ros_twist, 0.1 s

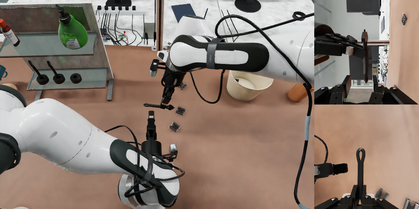R 443 -18 191, -35 25 -90, 92 -10 -39, 11. L 391 28 189, 100 3 0, 0 0 -100, 42. Camera 14 2 887, 53 0 -85, 2 -100 1

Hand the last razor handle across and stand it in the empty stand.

right_twist: {linear: {x: -0.004, y: 0.002, z: 0.002}, angular: {x: 0.00, y: 0.00, z: 0.00}}
right_gripper: {position: 0.000}
left_twist: {linear: {x: -0.003, y: -0.001, z: 0.003}, angular: {x: 0.00, y: 0.00, z: 0.00}}
left_gripper: {position: 0.042}
